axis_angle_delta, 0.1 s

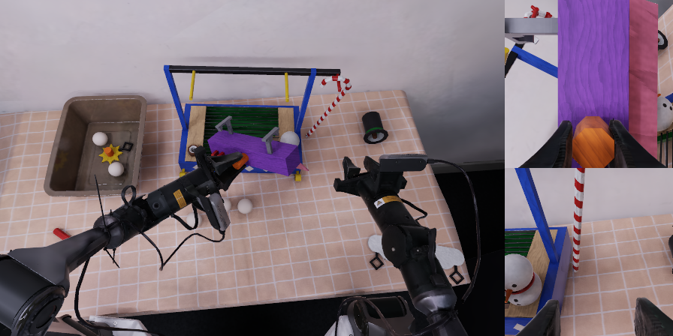R 297 -291 232, 88 4 -47, 0 -100 -9, 39. L 319 -35 226, 48 -87 -9, -48 -18 -86, 20. Camera 4 -29 856, 43 -5 -90, -8 -100 2

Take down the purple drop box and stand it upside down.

right position: -0.3 -0.1 0.9; rotation: -0.95 -0.18 0.25 1.6; gripper: 4.0
left position: -1.1 -1.0 0.3; rotation: -0.34 0.92 -0.17 11.9; gripper: 0.0
